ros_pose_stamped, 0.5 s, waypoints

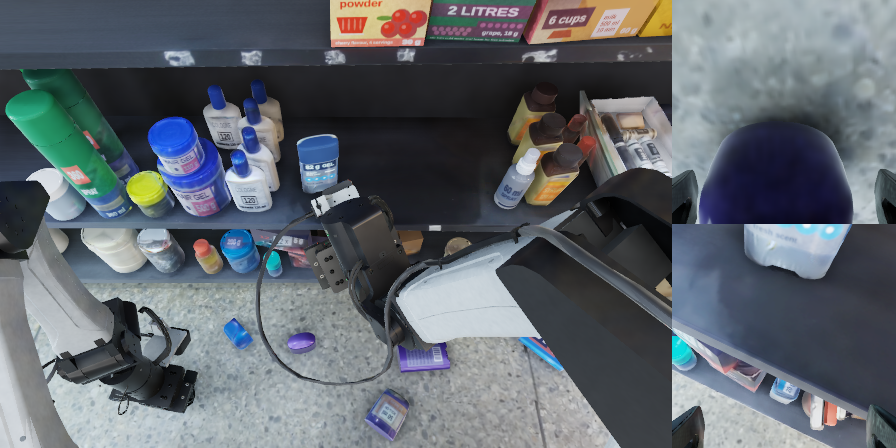R 371 -10 13, 74 20 -64, 40 -90 18, 79. L 192 307 -242, -3 -4 -100, -16 -99 4, 86. Camera 54 4 554, 53 0 -85, 0 -100 0
right_pose: {position: {x: 0.3713, y: -0.0104, z: 0.0129}, orientation: {x: -0.877, y: -0.223, z: -0.426, w: 0.008}}
right_gripper: {position: 0.0792}
left_pose: {position: {x: 0.1922, y: 0.3071, z: -0.2418}, orientation: {x: 0.996, y: -0.083, z: -0.012, w: 0.019}}
left_gripper: {position: 0.0861}

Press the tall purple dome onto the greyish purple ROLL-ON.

right_pose: {position: {x: 0.3174, y: -0.0136, z: 0.0002}, orientation: {x: -0.811, y: -0.440, z: -0.386, w: 0.010}}
right_gripper: {position: 0.0795}
left_pose: {position: {x: 0.2001, y: 0.3098, z: -0.2417}, orientation: {x: 0.996, y: -0.083, z: 0.005, w: 0.013}}
left_gripper: {position: 0.0436}
